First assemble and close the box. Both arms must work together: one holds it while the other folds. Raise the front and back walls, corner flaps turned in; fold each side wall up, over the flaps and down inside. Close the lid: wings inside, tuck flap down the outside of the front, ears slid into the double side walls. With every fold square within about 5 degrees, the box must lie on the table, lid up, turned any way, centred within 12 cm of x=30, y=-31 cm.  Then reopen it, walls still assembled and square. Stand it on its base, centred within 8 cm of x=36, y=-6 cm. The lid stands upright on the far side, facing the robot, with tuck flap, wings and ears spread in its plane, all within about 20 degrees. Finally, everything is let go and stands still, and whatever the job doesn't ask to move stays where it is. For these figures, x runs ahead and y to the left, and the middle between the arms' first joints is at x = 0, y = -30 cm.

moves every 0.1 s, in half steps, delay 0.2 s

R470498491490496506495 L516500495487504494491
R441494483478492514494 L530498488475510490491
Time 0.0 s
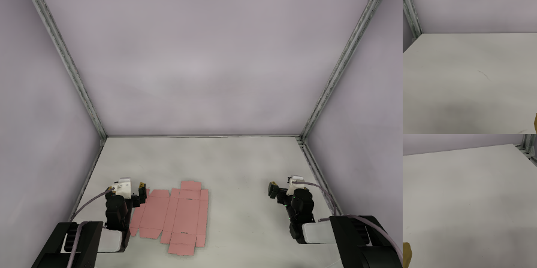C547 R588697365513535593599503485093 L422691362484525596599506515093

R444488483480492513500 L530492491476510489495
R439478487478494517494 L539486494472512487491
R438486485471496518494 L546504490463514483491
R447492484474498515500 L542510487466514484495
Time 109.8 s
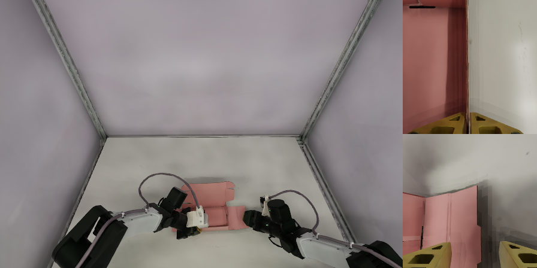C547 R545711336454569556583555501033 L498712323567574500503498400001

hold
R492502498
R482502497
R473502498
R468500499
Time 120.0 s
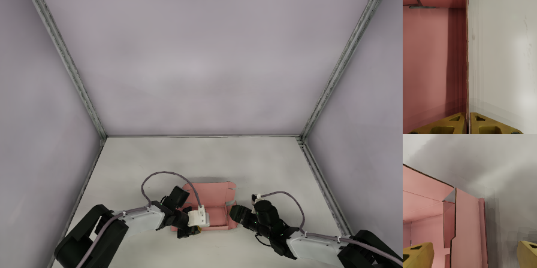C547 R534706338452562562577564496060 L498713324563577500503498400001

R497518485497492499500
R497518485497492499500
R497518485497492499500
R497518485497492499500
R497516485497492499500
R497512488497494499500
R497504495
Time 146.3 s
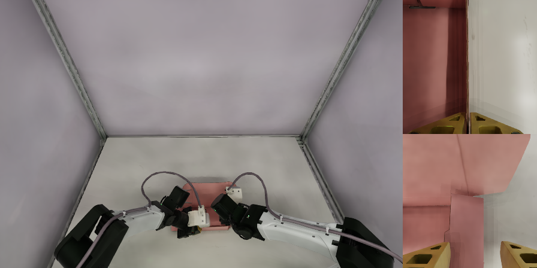C547 R525697337495580560600504502035 L498713324563577500503498400001

R509502499500502493500
R509502499500502493500
R509502499500502493500
R509502499500502493500
R509502499500502493500
R507502500500502493500
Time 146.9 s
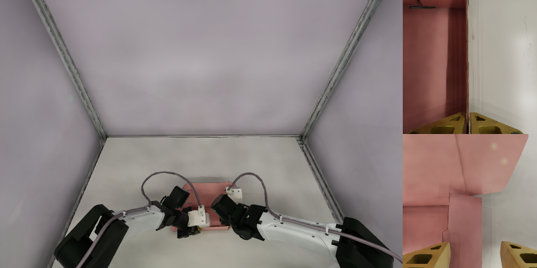C547 R525697337496580560600503502035 L498713324563577500503498400001

hold
hold
hold
hold
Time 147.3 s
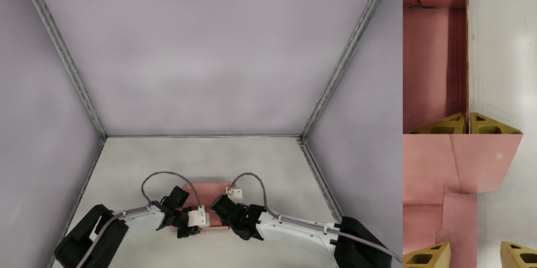C547 R526698336499580560600500502035 L498713324563577500503498400001

hold
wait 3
R498506501500502500490
R498514504500502500490
R497518502
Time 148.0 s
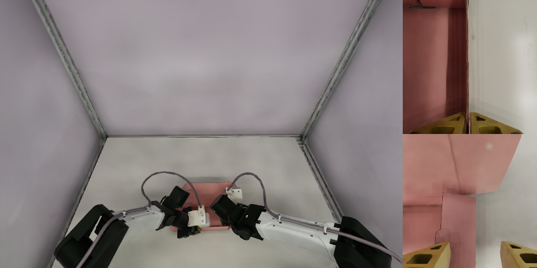C547 R526698337499580561600500502035 L498713324563577500503498400001

R495520503
R491516504503502505500
R491518504503502505500
R489520502502502506500
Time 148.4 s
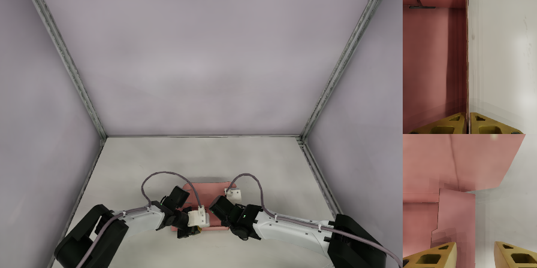C547 R526700337501580560600497502025 L498713324563577500503498400001

R491522501502502506500
R491522501
R488520500
R493518500
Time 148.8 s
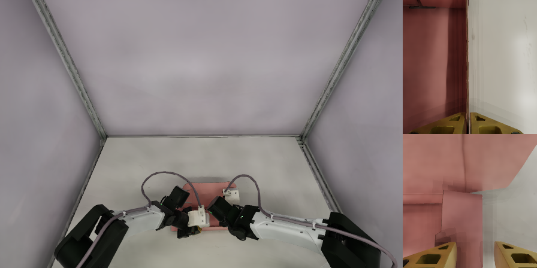C547 R525702337501580560600498502025 L498713324563577500503498400001

R496514498
R499508498
R500506500
R502508499
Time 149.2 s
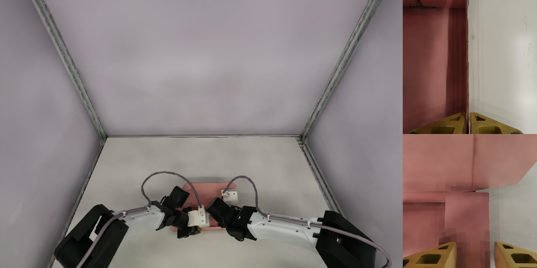C547 R523703337500580560600498502025 L498713324563577500503498400001

R502508499
R502508499
R502508499
R502508499
R503508498
R505508497
R503506498
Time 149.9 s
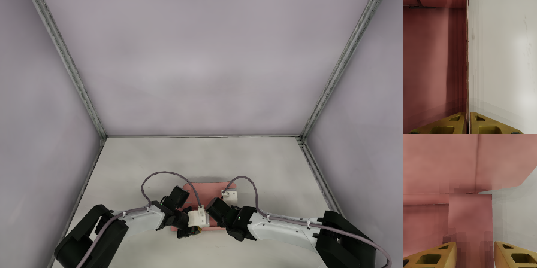C547 R523703337499580561600500501025 L498713324563577500503498400001

R503504498
R503504498
R505504497
R505504497
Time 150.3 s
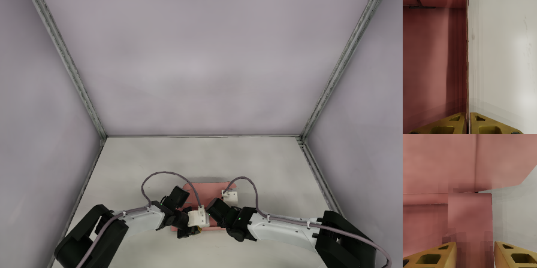C547 R523704337499579561600501501025 L498713324563577500503498400001

R505504497
R505504497
R505504497
R503504498
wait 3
